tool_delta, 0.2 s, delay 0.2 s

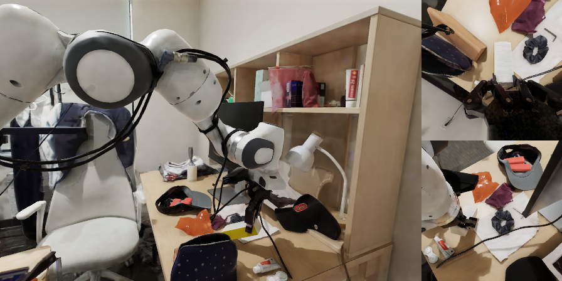R 143 379 639, -12 99 7, 47 0 88, 46. Camera 469, 0 14 99, 100 -2 0

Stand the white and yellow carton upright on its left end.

R522497476500453489460
